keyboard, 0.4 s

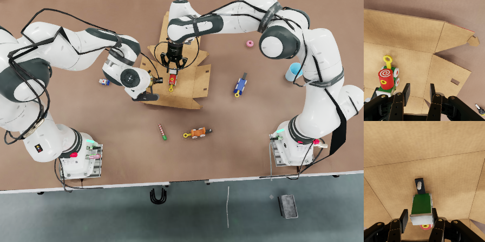R -65 1083 624, -14 88 -46, 97 1 -26, 47. L -164 1051 553, 10 90 44, -100 9 4, 40. Camera 1139, -1 95 31, 100 1 0

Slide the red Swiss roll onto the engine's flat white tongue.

R> r1 w1 i6 l1 L> a37 r1 w30 k8 q5 l2 x1
